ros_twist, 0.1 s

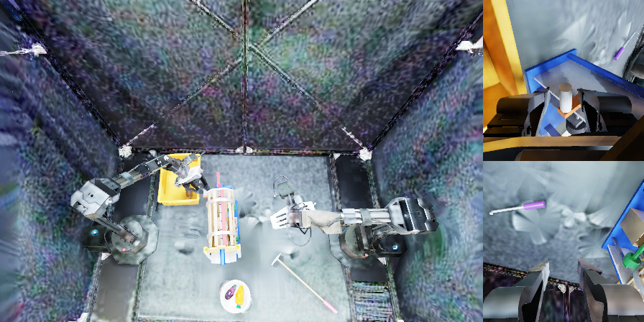R 54 -154 240, 33 11 -94, -35 94 -1, 30. L 191 168 110, -26 -67 -70, 7 -73 68, 33. Camera -225 -6 1236, 45 2 -89, 2 -100 -1

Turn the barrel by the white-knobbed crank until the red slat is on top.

right_twist: {linear: {x: 0.000, y: 0.000, z: 0.000}, angular: {x: 0.00, y: 0.00, z: 0.00}}
right_gripper: {position: 0.030}
left_twist: {linear: {x: 0.000, y: 0.000, z: 0.000}, angular: {x: 0.00, y: 0.00, z: 0.00}}
left_gripper: {position: 0.034}
